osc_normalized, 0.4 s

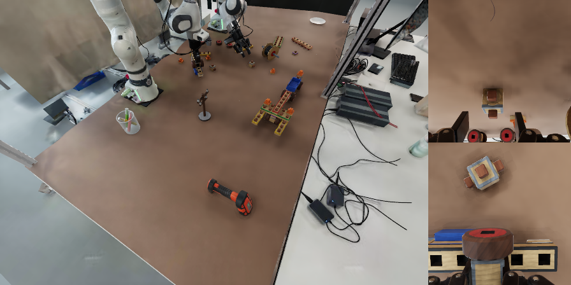R 159 -173 77, 1 2 -100, 71 -70 -1, 32. L 398 108 65, 71 -26 -66, 34 94 0, 54. Camera 821 -1087 765, -29 48 -83, 87 49 -2

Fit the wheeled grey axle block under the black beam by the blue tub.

[-0.002, 0.009, 0.001, -0.099, -0.011, -0.002, 0.99, 0.000, 0.000, 0.000, 0.000, 0.000, 0.000, -0.21]
